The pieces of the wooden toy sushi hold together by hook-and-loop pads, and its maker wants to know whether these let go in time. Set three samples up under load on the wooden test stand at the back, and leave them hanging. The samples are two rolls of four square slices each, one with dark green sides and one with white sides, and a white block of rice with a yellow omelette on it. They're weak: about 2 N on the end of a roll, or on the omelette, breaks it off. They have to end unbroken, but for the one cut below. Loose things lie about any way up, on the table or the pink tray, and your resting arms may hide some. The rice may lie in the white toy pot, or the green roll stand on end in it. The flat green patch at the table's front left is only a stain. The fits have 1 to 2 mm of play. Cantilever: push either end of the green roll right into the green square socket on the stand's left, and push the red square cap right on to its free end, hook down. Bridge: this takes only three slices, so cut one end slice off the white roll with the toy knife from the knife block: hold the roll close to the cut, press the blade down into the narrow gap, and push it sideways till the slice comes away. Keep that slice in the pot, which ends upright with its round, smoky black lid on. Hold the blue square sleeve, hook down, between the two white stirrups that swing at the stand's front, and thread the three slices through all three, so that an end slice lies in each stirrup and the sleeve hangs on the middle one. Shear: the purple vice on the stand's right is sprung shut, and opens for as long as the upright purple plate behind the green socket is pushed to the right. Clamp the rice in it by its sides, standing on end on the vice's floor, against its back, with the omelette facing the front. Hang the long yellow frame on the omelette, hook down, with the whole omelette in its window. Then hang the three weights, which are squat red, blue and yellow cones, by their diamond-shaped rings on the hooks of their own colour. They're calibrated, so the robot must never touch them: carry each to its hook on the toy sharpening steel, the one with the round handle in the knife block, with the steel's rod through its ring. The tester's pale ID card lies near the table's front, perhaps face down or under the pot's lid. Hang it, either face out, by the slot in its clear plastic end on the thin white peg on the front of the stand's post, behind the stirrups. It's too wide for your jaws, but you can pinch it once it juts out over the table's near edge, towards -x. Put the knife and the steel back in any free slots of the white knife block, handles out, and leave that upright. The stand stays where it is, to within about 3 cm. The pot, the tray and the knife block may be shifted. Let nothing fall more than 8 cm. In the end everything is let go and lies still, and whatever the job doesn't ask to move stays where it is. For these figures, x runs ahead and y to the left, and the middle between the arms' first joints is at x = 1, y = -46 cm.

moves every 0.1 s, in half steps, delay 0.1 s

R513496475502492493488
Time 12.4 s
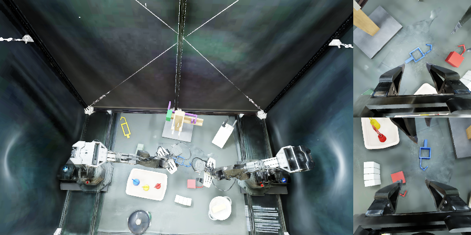C564 R537788305443581516530503595062 L506791324544585529556499417062

R528490448503486485488
R537484426501480482493
R536478422499480483500
R524476436499484488500
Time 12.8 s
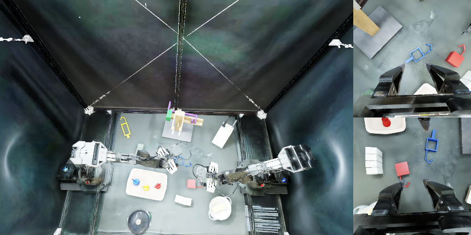C564 R543789297451586513521497598051 L506791324544585529556499417062

R524476436497484487500
R528474431498480484500
R525476438498482484500
R527478434498480484500
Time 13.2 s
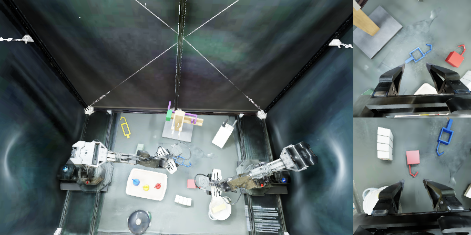C564 R550788286461592508509495599051 L506791324544585529556499417062

R530478431497478482500
R522482440496482485500
R527488439497480482500
R533492434497478480500
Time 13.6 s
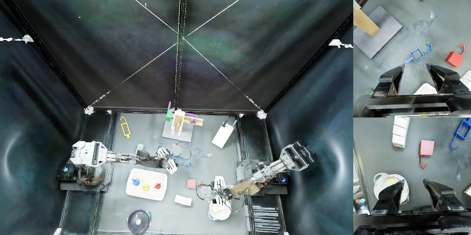C564 R556786276471596504496495600051 L506791324544585529556499417062

R523492447496482485500
R521498449498482484500
R520502454498484484500
R520502454499484486500
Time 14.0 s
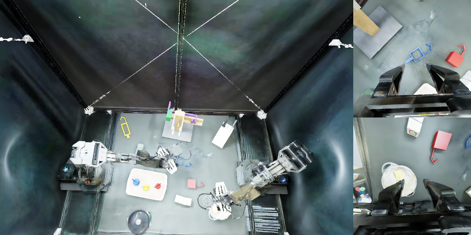C564 R562787268482598501484496599051 L506791324544585529556499417062

R517504459497484487500
R513504467499486488500
R509504473497490490500
R506502475497492492500
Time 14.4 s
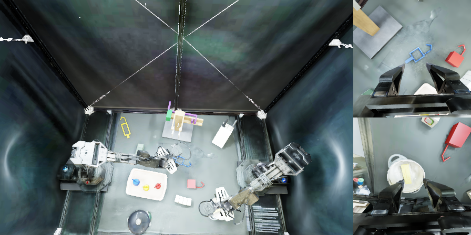C564 R566789263492600501475497597051 L506791324544585529556499417062

R501498479496494495500
R501498482498494497500
R499502483496494495500
R502504483496492495500
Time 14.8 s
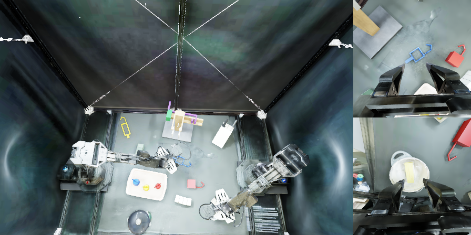C564 R568791261497600501471498596051 L506791324544585529556499417062

R502504483496492495500
R497498487
R495494486
R493492488
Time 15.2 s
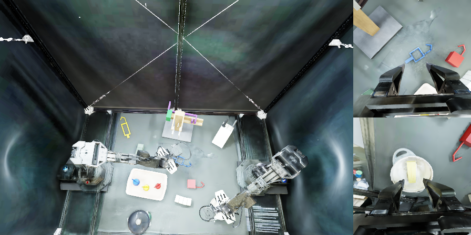C564 R569792260500600500467500595051 L506791324544585529556499417062

R493492490
R493492490
R493492490
R493492490
R493492490
R494492492
R496496495
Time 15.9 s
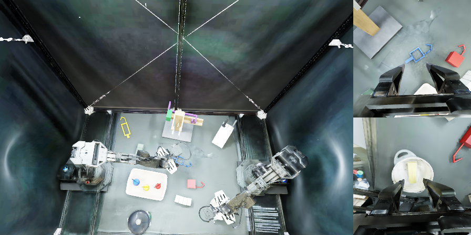C564 R568792259500600499467500594051 L506791324544585529556499417062

R499498496
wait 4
R498518497500496500500
R496534495499494498500
R498532497499494498500
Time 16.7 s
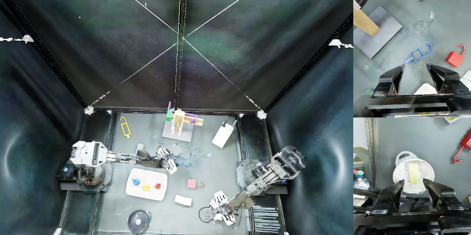C564 R568793258499600499466501594051 L506791324544585529556499417062

R503532500
R506532505
R508532507
R508528507
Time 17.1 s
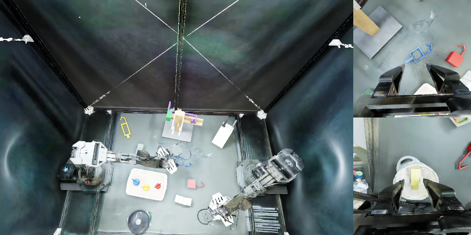C564 R567798257499600498464502593051 L506791324544585529556499417062

R509526508
R509518508
R509518508
R509520508
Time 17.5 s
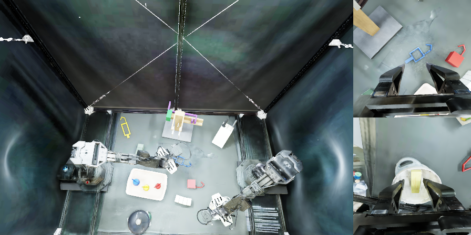C564 R566800257499600498464502593051 L506791324544585529556499417062

R509522508
R509518508
R509512508
R510508510
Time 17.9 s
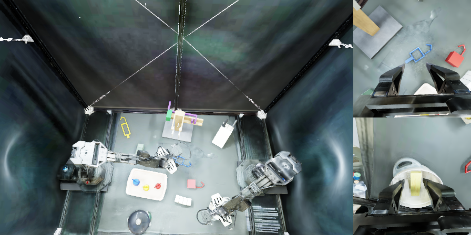C564 R566802257499600497464502593050 L506791324544585529556499417062

R510508510
R510508510
R510508510
R510508510
R510508510
R510508510
R510508510
R509506508
R506504505
hold
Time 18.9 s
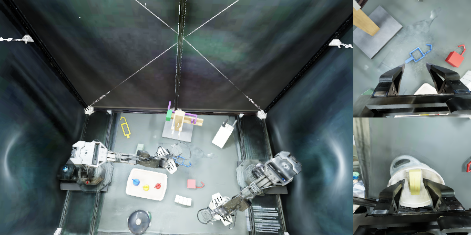C564 R568804258500600498464502593050 L506791324544585529556499417062

hold
hold
R498498501498500501495
R500498500498500501495
R498498501500500500495
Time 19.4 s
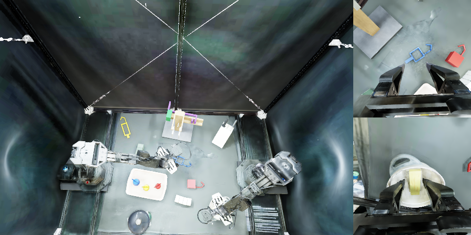C564 R568804258500600498464502593047 L506791324544585529556499417062

R499498498500498500495
R497496500500500500495
R497496500498500501495
R496496498498500501495
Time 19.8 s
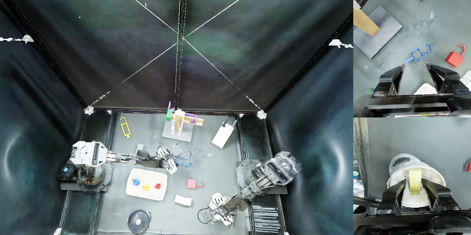C564 R568804258500600498463502593040 L506791324544585529556499417062

R496496498498500501495
R497496500498500501495
R497496500498500501495
R497496500498500501495
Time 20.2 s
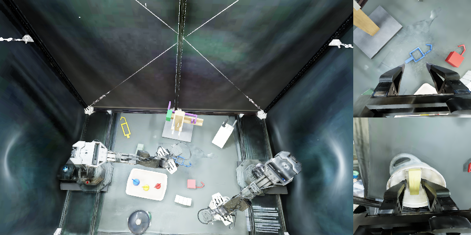C564 R568804258500600498463502593036 L506791324544585529556499417062

R497496500498502501508
R497476500
R497454500
R496434498
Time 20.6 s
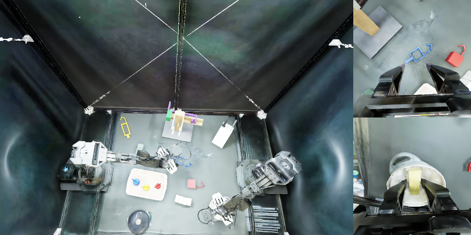C564 R569803258501600499463502593036 L506791324544585529556499417062

R488424494
R488420494
R488420494
R485430517498506504500
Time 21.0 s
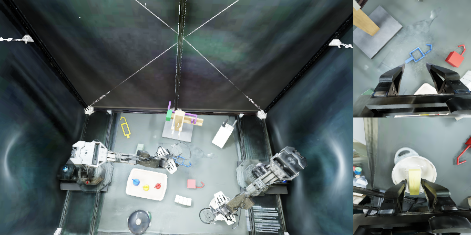C564 R569792259502600499462502593036 L506791324544585529556499417062

R485442539498512504500
R481462565498518504500
R483478576498520504500
R489490581500518503500
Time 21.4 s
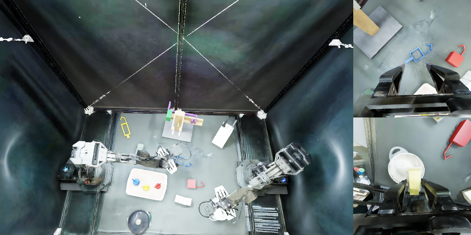C564 R568785266501600498469502595036 L506791324544585529556499417062

R495502582500520503500
R496512581500520503500
R496516584501520502500
R497512558501514502500
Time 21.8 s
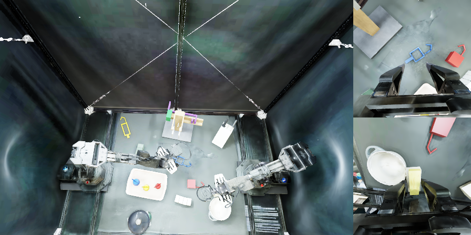C564 R567786280500600498480502598036 L506791324544585529556499417062

R498518557501516502500
R501526560500516503500
R500534573501520502500
R500524553501516502500
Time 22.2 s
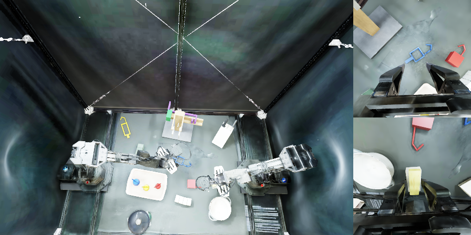C564 R567790291500600499489501599036 L506791324544585529556499417062

R501526544501514502500
R503530540500510500500
R504532545502512499500
R504528538502512499500
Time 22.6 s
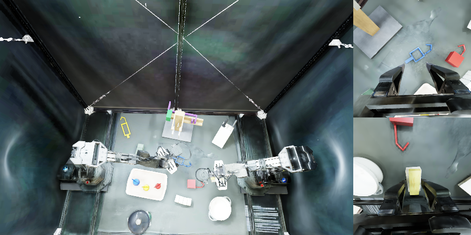C564 R568795299499600499496501600036 L506791324544585529556499417062

R504518522500506500500
R501518512
R501520504
R500522503
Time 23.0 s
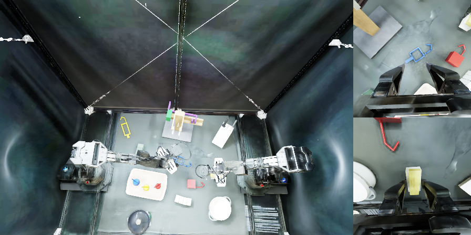C564 R568799302499600499500501600036 L506791324544585529556499417062

R498518501
R498516501
R501518502
R501518502
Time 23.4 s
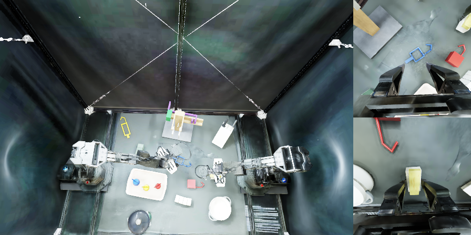C564 R568802302499600499500501600036 L506791324544585529556499417062

R501516502
R501508502
hold
hold
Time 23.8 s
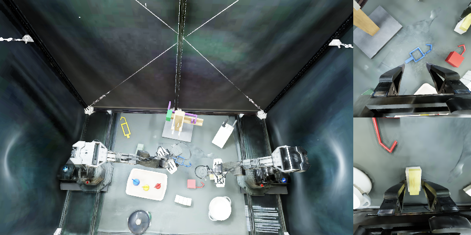C564 R568804302499600499500501600036 L506791324544585529556499417062

hold
R500502503500502500514
R498500501500502500514
R500500500500502500509
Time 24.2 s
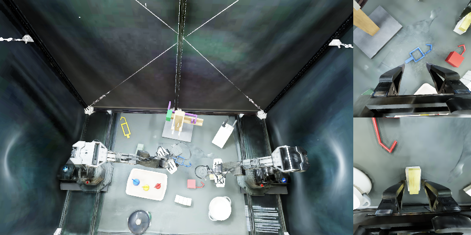C564 R568804302499600499500501600045 L506791324544585529556499417062

hold
hold
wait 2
R500478500 L486482518498508497500
R500456500 L471462538498514494500
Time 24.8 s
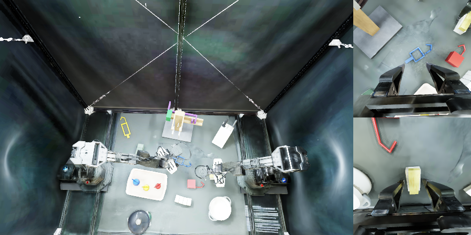C564 R568804303499600499500501600050 L506791324544585528555499416062

R491446502501500494500 L464440558499514488500
R478444501500500490500 L460432569499510486500
R481460502501500492500 L472450549497506487500
R476470501501500484500 L474454548497506487500
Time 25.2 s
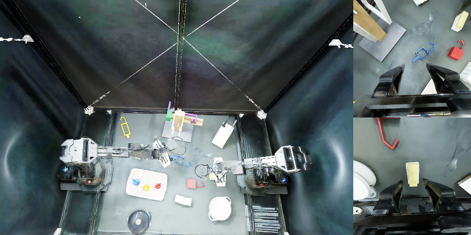C564 R569797303505600499500501600050 L500784331550583523546497411062

R470476503501500474500 L472454552500510487500
R461478502499500466500 L467446563501508484500
R458482502501500462500 L467448568501506484500
R457490500501500462500 L470454566499504486500
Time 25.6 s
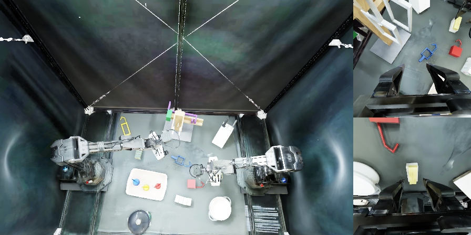C564 R565794303523597499501501600050 L495778340557580519537496407062

R459492499501498462500 L471458565499504486500
R462496499500498467500 L473460563499504486500
R465496497498498471500 L471464565499502486500
R475494497501498484500 L473466566501502484500
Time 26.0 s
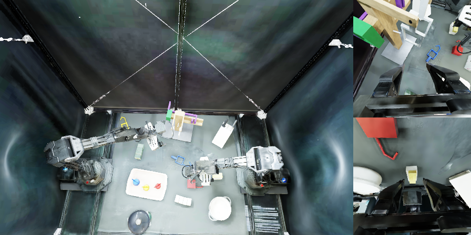C564 R559794303545589499502500600050 L490772350563576517531495405062

R485492497 L475466567499504483500
R489492496 L477470568498504481500
R490492497 L479468571499504478500
R490492497 L486468577502506476500
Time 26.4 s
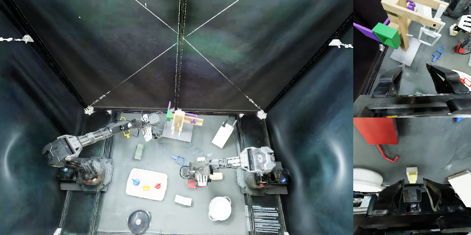C564 R558794303550587499502500600050 L485768361569571514525495403062

R490492497 L491468580502508473500
R490492497 L497470585502508470500
R493492498 L500470588504508466500
R496494498 L509470591505508464500
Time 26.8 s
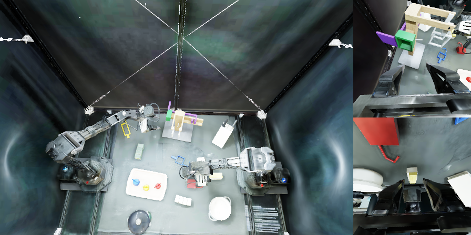C564 R557794303550587500501500600050 L483766373579561510516495401062

R497496500 L515470592506508462500
R496496501 L513472563505504474500
R496496501 L517474555503502475500
R497496500 L525476552506502475500
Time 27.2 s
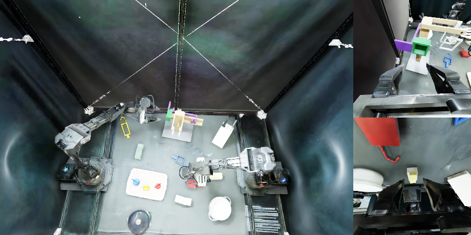C564 R557794303549587500501500600050 L484764385588547507510496401062

L521478547506502478500
L518478547504500479500
L516476543504500482500
L515478539504500482500
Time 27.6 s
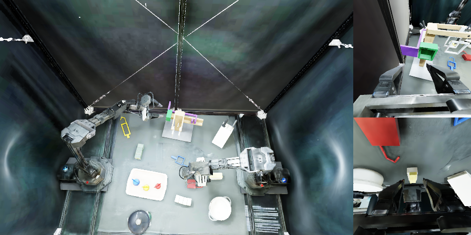C564 R557794303549587500501500600050 L488764391592538506507498400062

L513478533503500485500
L508478527503500488500
L507478525504500489500
L507478525504500489500
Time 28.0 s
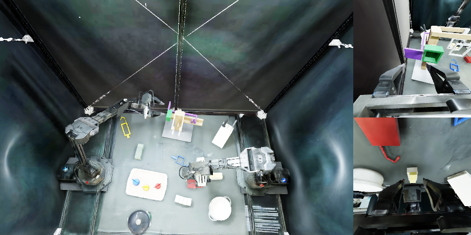C564 R557793303549587500501500600050 L491764394594533505506498400062

L508478527506498488500
L509478528506498488500
L505478524504498489500
L502478519504498492500
